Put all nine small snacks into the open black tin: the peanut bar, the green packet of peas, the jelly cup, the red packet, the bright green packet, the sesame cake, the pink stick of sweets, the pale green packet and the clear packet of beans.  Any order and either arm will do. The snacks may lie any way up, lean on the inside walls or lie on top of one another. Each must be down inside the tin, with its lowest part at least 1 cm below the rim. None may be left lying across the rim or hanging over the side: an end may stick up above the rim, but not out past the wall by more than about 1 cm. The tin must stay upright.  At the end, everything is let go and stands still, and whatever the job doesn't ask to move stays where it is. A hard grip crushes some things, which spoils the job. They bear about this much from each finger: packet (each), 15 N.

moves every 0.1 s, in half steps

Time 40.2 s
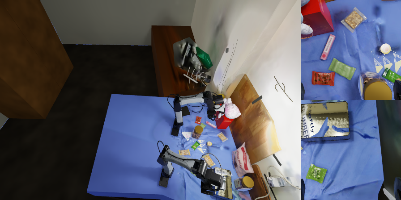C552 R598771290546588487470502405098 L638773423543590489473501404098

R499516525500490498460
R501532551499482496460
R500540567496476493482
R497536574496474489500
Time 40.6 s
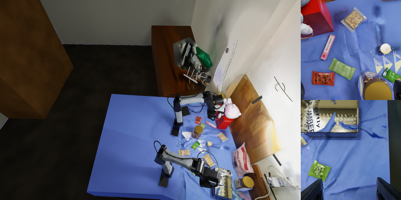C552 R598776296547588490477502403059 L638773423543590489473501404098

R495538575498474490500
R497540572498474492500
R499542572498474492500
R499542574500476492500
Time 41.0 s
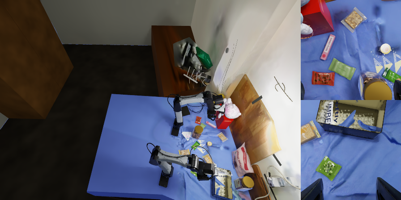C552 R598784309552585498494501400058 L638773423543590489473501404098

R497542572500478492500
R498542570500478492500
R498544570500478492500
R498542568500478492500
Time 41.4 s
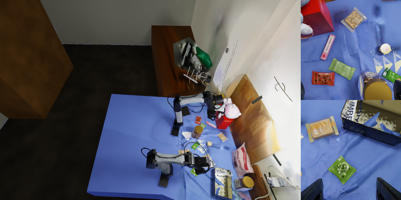C552 R598792322556583506511500401058 L638773423543590489473501404098

R496542568502480491500
R496544568502480491500
R496544566503480493500
R496544566503480493500
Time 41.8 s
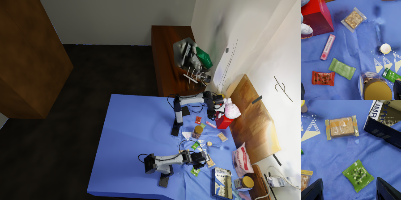C552 R598801336558580517528500404058 L638773423543590489473501404098

R498544568503480493500
R498544566503480493500
R498546566503480493500
R498548566503478495500
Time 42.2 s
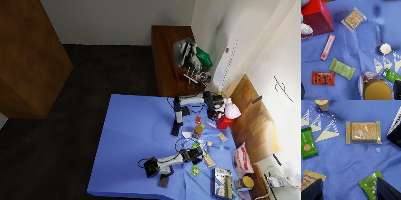C552 R598808348559577527542500409058 L638773423543590489473501404098

R498550566504478497500
R498552566502478498500
R496554568504478497500
R496554568502478498500
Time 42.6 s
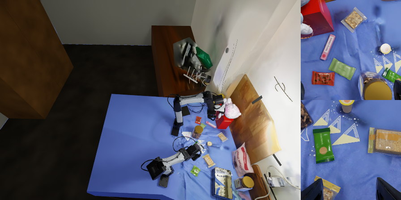C552 R599816360557574536554500416058 L638773423543590489473501404098

R500556566502480500500
R501556563502482500500
R502554557502482500500
R496542540500488500500
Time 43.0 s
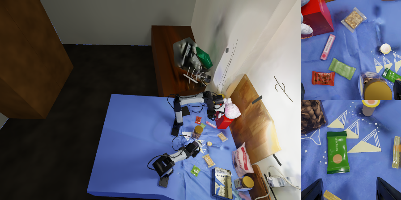C552 R600823370555572543562499422058 L638773423543590489473501404098

R502536530500492502500
R508530527
R511530524500496502500
R509526523
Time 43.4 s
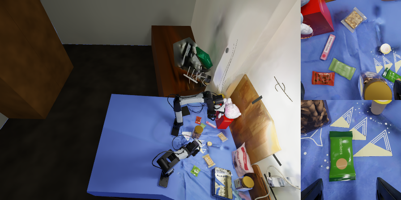C552 R602829374553573544564499424058 L638773423543590489473501404098

R508518521
R506512519502496500500
R508508519
R508506519
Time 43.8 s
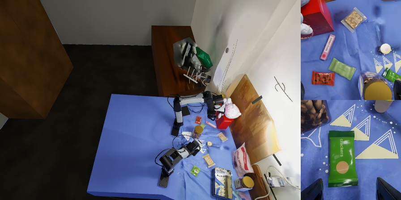C552 R603833376552573544565499424058 L638773423543590489473501404098

R510506518
R510504518
R508498517504496497500
R507492515505496497500
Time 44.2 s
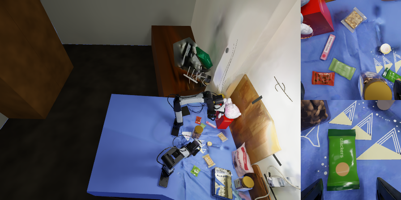C552 R603835376551574544565500424058 L638773423543590489473501404098

R507488515505498495500
R505492513
R502494512
R502496510
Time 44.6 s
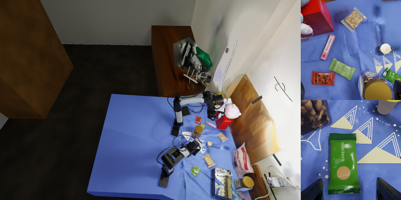C552 R604835377552573545566499424058 L638773423543590489473501404098

R502496508
R501496506
R501496504
R502496502
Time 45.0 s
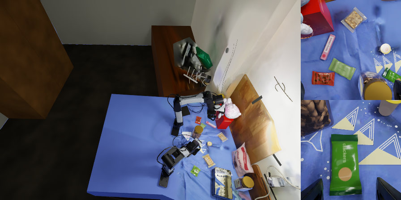C552 R604834378552572545566499425058 L638773423543590489473501404098

R502496502
R502496502
R502496502
R502496502
R502496502
R502496502
R502496502
R502496502
R502496502
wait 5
R508502517500496500500
R518504535502492498500
R523520540502492498500
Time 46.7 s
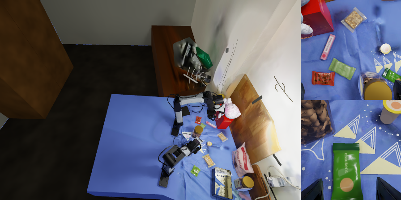C552 R606834380553571547567499425058 L638773423543590489473501404098

R519532531
R512538520
R510532516
R507524515
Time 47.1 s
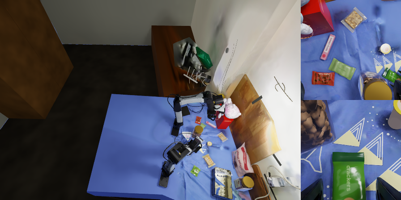C552 R610838385553570548567499426058 L638773423543590489473501404098

R507520513
R501522506
R498522500496498503500
R493524497497498505500
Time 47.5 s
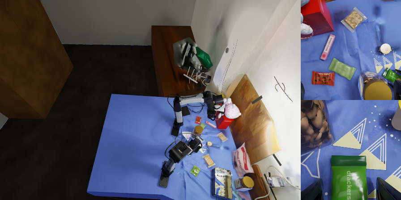C552 R611841386552571548568499426058 L638773423543590489473501404098

R495526495497498505500
R495520497
R495516497
R495510497
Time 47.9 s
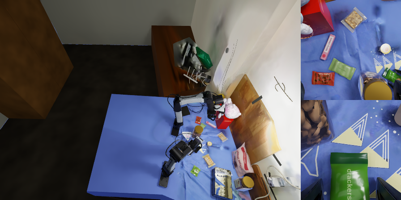C552 R611842386552571547568500426058 L638773423543590489473501404098

R495510497
R495510497
R495510497
R497510496
R497508496
R495506497
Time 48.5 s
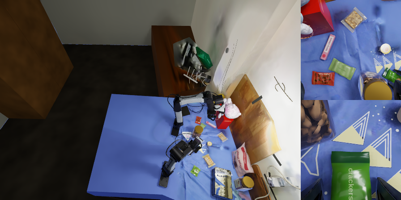C552 R610843386551572548568500427058 L638773423543590489473501404098

R495504497
R497504496
R497504496
R495504497
R495504497
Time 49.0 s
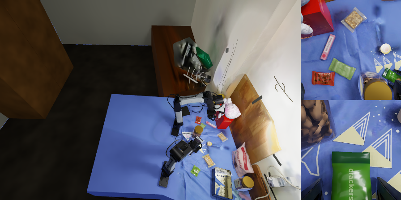C552 R610843386551572548568500427058 L638773423543590489473501404098

R497504496
R497504496
R497504496
R498502498
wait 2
R500504498
R500508498
R498508498
R498508498
R498508498
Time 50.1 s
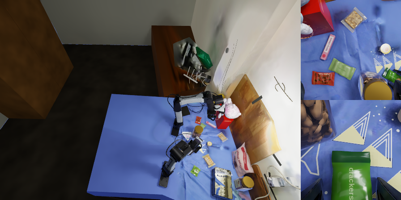C552 R610843386551571548569500427058 L638773423543590489473501404098

R498508498
R497508496
R499508496
R497508496
R498508498
R497502496496502503495 L499520506501488504495
R497496496498502502495 L499542513502474508495
R499494496498502502494 L498556521502462510494
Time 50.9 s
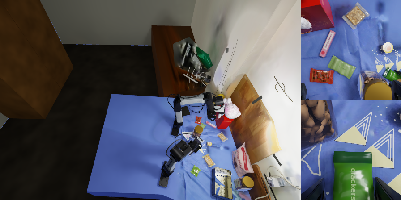C552 R610843387550571549569501428054 L638777424540591491476500403094

R501494496498502500494 L495552524502456510494
R502492498498502500494 L493548524502454508494
R502492498498502500494 L494546522501452506494
R504492497498502500494 L494548522499452506494
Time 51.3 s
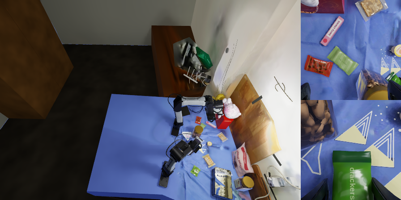C552 R610843387550571549569501428045 L637788427533594500497501400085

R504492497498502500494 L494548522499452506494
R504492499500502498494 L495550524499452506494
R504492499500502498495 L497552525499452506494
R504494499 L497554525498450509494
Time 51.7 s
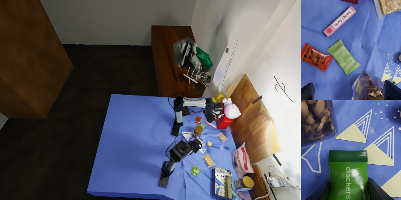C552 R610843386550572548569501428037 L636798430526596506521501402075

R506494499 L499558525498450509494
R517466505504502491500 L499556525498452509494
R528440508509500486500 L497552525498454509494
R536422517513498483500 L499542523499460506494
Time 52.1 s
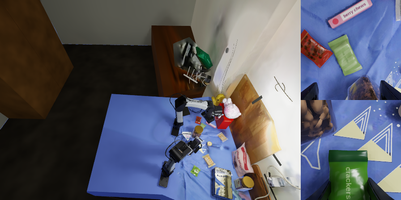C552 R609842385549573547569500427037 L635807432519598509540501408066

R539400508514494481500 L499542523499462504494
R540384494514490479500 L498546521497462505495
R534388489514488479500 L496542521497464505500
R538392486514484479500 L493550514497464505500
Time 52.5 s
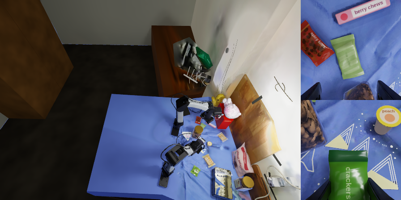C552 R613832380552571547569498427037 L635815433514599510554501416061

R538398478513480483500 L489556506499464504500
R541396471513478483500 L484564503497460507500
R533408491514480481500 L489546504499470504500
R536416488512476479500 L492544500502476502500
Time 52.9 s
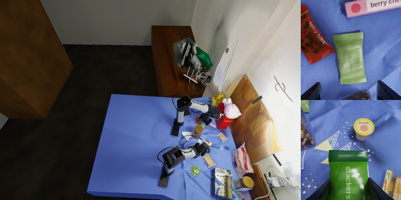C552 R617824373552570549571497430037 L632823434509599510566502425061

R537428474509474484500 L494550493504482497500
R547426460509476484500 L490560492504484501500
R553428458510472481500 L489550496505488503500
R552440456509470484500 L496534501504492501500
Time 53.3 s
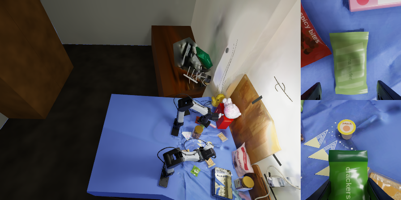C552 R622818362548570553575498434037 L631832432509599511571502430061

R552454454507470486500 L501524504504496499500
R549464453508470488500 L501514504
R549464451510470488500 L499508504
R550462448509470486500 L501504504
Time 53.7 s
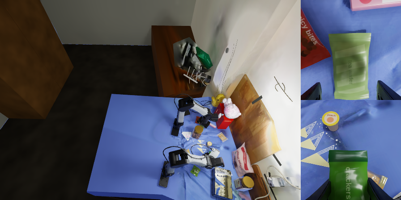C552 R628817350540572556580502440037 L631834432509599511572502430061

R550466447509470484500 L501504504
R549468443509470484500 L501504504
R547472441509470484500 L501502504
R553474440508470482500
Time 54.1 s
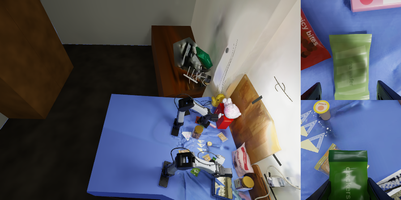C552 R632817338531573561585508448037 L631835433509599512572502430061

R556474437506472480500
R559476439506472478500
R560486436506474478500
R562498436506474478500
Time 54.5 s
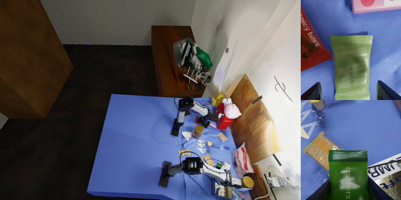C552 R638817328524573564589509456037 L632835433509599513572503431061

R558506437504476479500
R551528450504476479500
R544546464502478479500
R538556476503480483500
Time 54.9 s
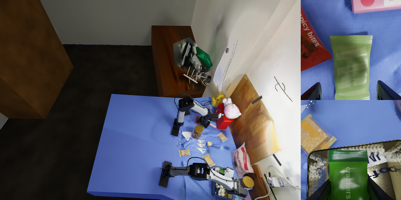C552 R644824318518573566594507467037 L632835433509599513572503431061

R528558486503484485500
R524552489503490485500
R521542492503492487500
R515528495504496491500
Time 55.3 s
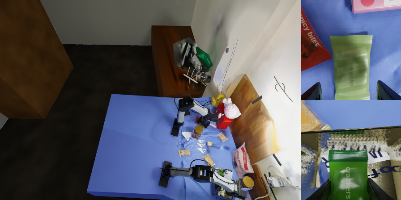C552 R645832317515573566596505472037 L632835433509599513572503431061

R511530496504498491500
R513528495504498491500
R506530499507498492500
R506530499507498494500
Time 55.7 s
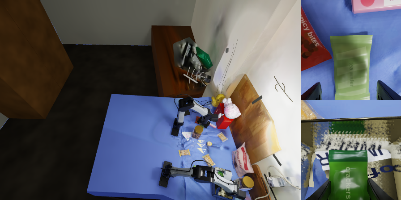C552 R646836317515573566597503474037 L632835433509599513572503431061

R504530499507500496500
R506528499507500494500
R506528499507500494500
R504526499507500496500
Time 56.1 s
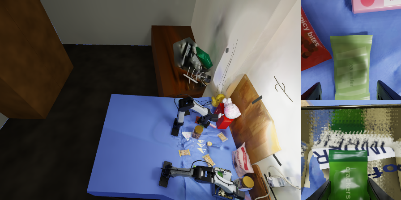C552 R645839317515573566597503475037 L632835433509599513572503431061

R504522499507500496500
R506516499507500496500
R506512499507502494500
R508510498507502494500
